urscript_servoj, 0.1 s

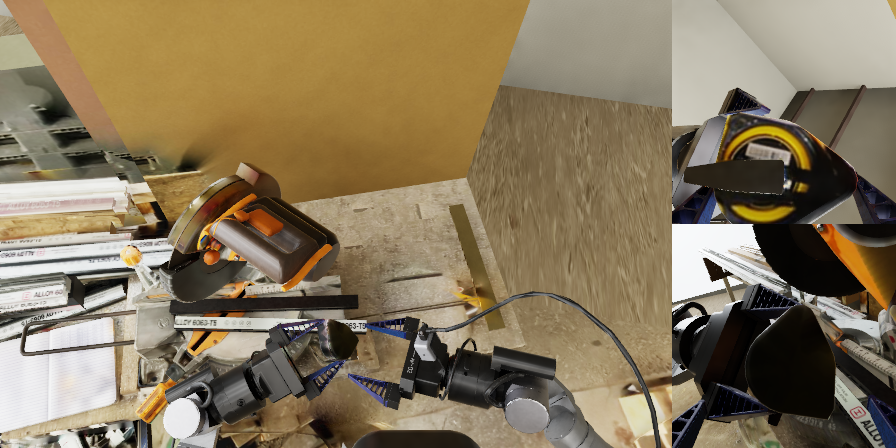R joints -18 -49 16 -133 -93 39 -115, 331 16 274, 30 95 -11, 93 -32 -20, 103. L joints 3 28 2 -117 123 52 30, 349 71 273, 46 -87 18, 66 47 59, 83. Camera 67 56 1196, 50 0 -87, -1 -100 -1
servoj([-0.3076, -0.8567, 0.2754, -2.3153, -1.6309, 0.6778, -2.0135]) # right
rq_move(1) # right
servoj([0.0472, 0.4805, 0.0320, -2.0493, 2.1545, 0.9107, 0.5321]) # left
rq_move(51) # left

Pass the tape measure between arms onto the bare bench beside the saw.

servoj([-0.3749, -0.8141, 0.3479, -2.2905, -1.5346, 0.6634, -1.9460]) # right
rq_move(2) # right
rq_move(88) # left
